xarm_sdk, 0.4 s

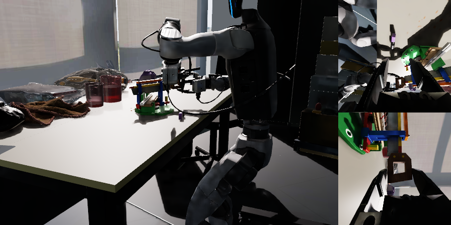R 298 -102 99, 96 26 0, 0 -1 100, 52. L 224 85 104, 5 -34 -94, 94 34 -7, 42. Camera -254 1065 312, 44 -86 -26, -89 -46 0
right.set_servo_cartesian([298.2, -102.5, 98.6, 90.1, -0.5, 105.2])
right.set_gripper_position(539)
left.set_servo_cartesian([224.1, 85.2, 104.2, -175.5, 19.3, 111.3])
left.set_gripper_position(431)

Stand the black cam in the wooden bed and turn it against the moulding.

right.set_servo_cartesian([298.1, -102.5, 98.4, 90.2, -0.5, 105.2])
right.set_gripper_position(123)
left.set_servo_cartesian([202.2, 82.5, 44.0, -181.3, 6.3, 100.6])
